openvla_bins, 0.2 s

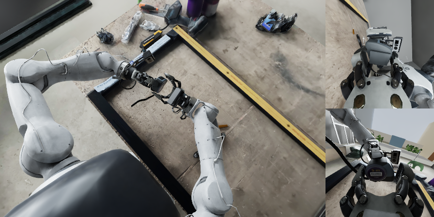R -19 -107 783, -82 -57 -3, 57 -82 -4, 89. L -20 -100 788, 90 39 -17, -16 -7 -99, 62. Camera 945, 0 -30 -95

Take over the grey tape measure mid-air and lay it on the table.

127 128 128 128 128 128 192 127 129 129 129 128 129 44
